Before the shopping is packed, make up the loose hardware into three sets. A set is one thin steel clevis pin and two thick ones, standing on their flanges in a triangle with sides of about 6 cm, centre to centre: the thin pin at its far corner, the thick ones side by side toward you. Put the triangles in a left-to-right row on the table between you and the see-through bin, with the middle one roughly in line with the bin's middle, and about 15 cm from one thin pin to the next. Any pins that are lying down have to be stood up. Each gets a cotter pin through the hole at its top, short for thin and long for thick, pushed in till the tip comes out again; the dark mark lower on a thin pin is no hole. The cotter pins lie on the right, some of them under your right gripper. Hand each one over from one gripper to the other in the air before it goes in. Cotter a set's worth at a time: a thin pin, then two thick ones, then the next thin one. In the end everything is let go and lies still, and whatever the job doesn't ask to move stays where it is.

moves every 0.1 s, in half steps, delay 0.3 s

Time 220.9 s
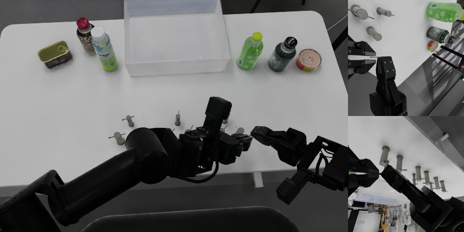C568 R559682310434550556465413536003e632603222 L554684304577556531561450439006e438642248

hold
R500498500500500500520
R500498500500500500520
R500498500500500500516
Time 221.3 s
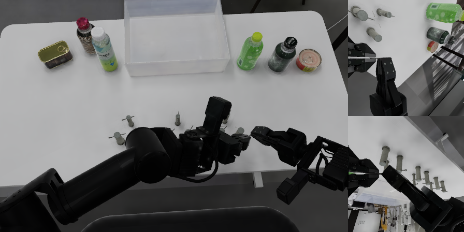C568 R559682310434550556465413536003e632603222 L554684304577556531562451439003e437642248

hold
hold
hold
hold
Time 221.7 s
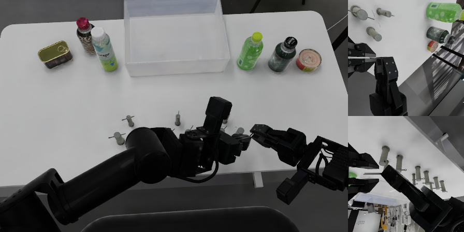C568 R559682310433550556465413536022e633603221 L555683304577556531561451438003e437642248

R516488488
R531476474
R553486480
R563498488
R542512500484500505500
R516518507468502512500 Le493492511
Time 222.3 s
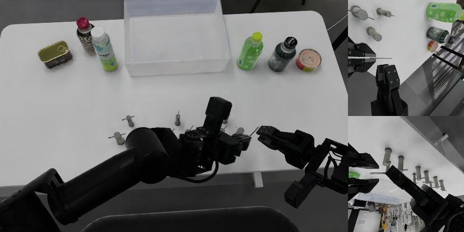C568 R564679308433549556465413535022e634599221 L554684304577556531561451438004e437642248

R495516519458504520500 L495500496502498503497e491494508
R495520524452504521500 L491502496506498506497
R492524526450504521507 L489500490509496507497
R489528525447506517507 L485504483508492509497
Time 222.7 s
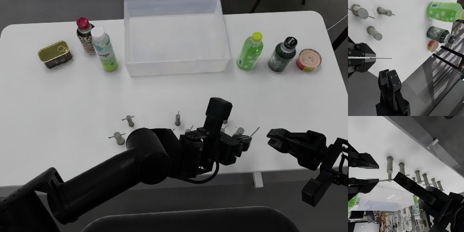C568 R569681306430554547471419550022e634599222 L554684304576556532562451439004e437641248

R487530524446506516507 L481504476510490513497
R484530521447506513500 L479502473513490513497
R484532521446506511505 L477502469515490517497
R483530519445506509500 L473506467514488520497
